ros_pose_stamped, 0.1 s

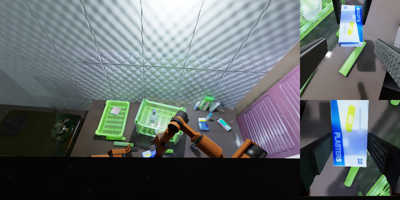R 255 -21 122, -9 25 -96, 94 34 0, 47. L 227 59 157, 23 -63 -74, -94 -34 0, 66. Base. Camera 57 -1 944, 59 0 -81, 1 -100 0
right_pose: {position: {x: 0.2550, y: -0.0211, z: 0.1218}, orientation: {x: -0.571, y: -0.810, z: -0.077, w: 0.109}}
right_gripper: {position: 0.0473}
left_pose: {position: {x: 0.2270, y: 0.0586, z: 0.1566}, orientation: {x: 0.764, y: -0.535, z: 0.294, w: 0.208}}
left_gripper: {position: 0.0661}
base: {forward: 0.0000, left: 0.0000, turn_left: 0.000}

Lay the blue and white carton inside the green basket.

right_pose: {position: {x: 0.2539, y: -0.0175, z: 0.1220}, orientation: {x: -0.571, y: -0.810, z: -0.077, w: 0.109}}
right_gripper: {position: 0.0445}
left_pose: {position: {x: 0.2272, y: 0.0584, z: 0.1566}, orientation: {x: 0.764, y: -0.535, z: 0.294, w: 0.208}}
left_gripper: {position: 0.0653}
base: {forward: -0.0001, left: 0.0000, turn_left: 0.000}
